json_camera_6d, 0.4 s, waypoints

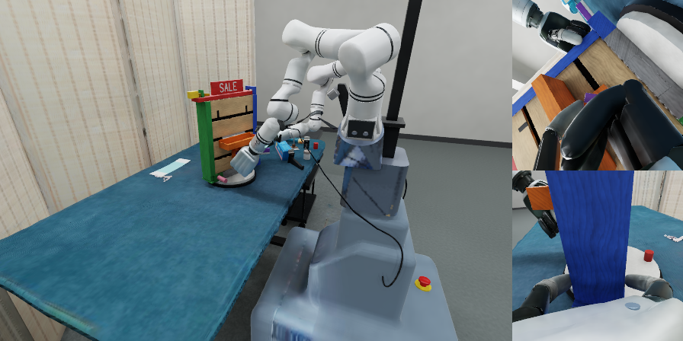R -21 -88 1197, -50 56 -65, -84 -16 51, 61, tips -4 85 134, -14 136 153, -15 87 76, -34 79 72, -51 80 66. L -53 -58 1052, -16 -32 93, -63 76 15, 35, tips 2 90 126, 21 124 150, 21 87 84, 37 78 73, 54 80 67. Camera 486, -1 -92 -40
{"right": {"position": [-0.021, -0.088, 1.197], "rotation": [-0.184, -0.809, -0.558, -0.843, -0.161, 0.513], "gripper": 0.061, "thumb": [-0.004, 0.085, 0.134], "index": [-0.014, 0.136, 0.153], "middle": [-0.015, 0.087, 0.076], "ring": [-0.034, 0.079, 0.072], "little": [-0.051, 0.080, 0.066]}, "left": {"position": [-0.053, -0.058, 1.052], "rotation": [0.760, 0.564, 0.323, -0.629, 0.764, 0.148], "gripper": 0.035, "thumb": [0.002, 0.090, 0.126], "index": [0.021, 0.124, 0.150], "middle": [0.021, 0.087, 0.084], "ring": [0.037, 0.078, 0.073], "little": [0.054, 0.080, 0.067]}}

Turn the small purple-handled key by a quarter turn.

{"right": {"position": [-0.021, -0.088, 1.197], "rotation": [-0.184, -0.810, -0.557, -0.842, -0.162, 0.514], "gripper": 0.055, "thumb": [-0.004, 0.084, 0.135], "index": [-0.014, 0.134, 0.153], "middle": [-0.015, 0.087, 0.076], "ring": [-0.034, 0.079, 0.072], "little": [-0.051, 0.080, 0.066]}, "left": {"position": [-0.054, -0.060, 1.062], "rotation": [0.764, 0.559, 0.322, -0.625, 0.766, 0.151], "gripper": 0.037, "thumb": [0.002, 0.091, 0.124], "index": [0.021, 0.123, 0.150], "middle": [0.021, 0.087, 0.084], "ring": [0.037, 0.078, 0.072], "little": [0.054, 0.080, 0.067]}}
